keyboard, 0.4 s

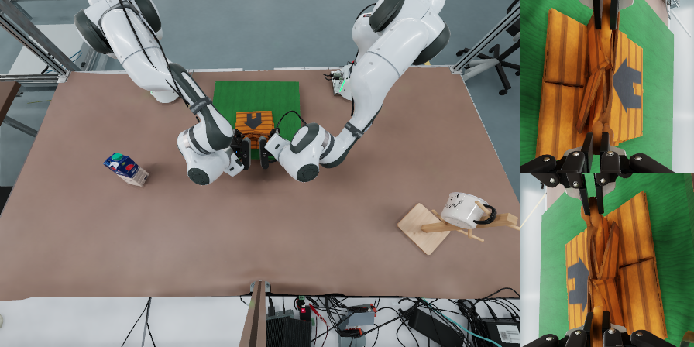R -97 781 452, 29 62 73, -3 77 -64, 11. L 31 784 455, -30 62 72, -7 -77 64, 11. Camera 932, -2 94 34, 100 2 0

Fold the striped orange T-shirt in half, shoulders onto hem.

R> r1 x11 L> a1 r1 x11
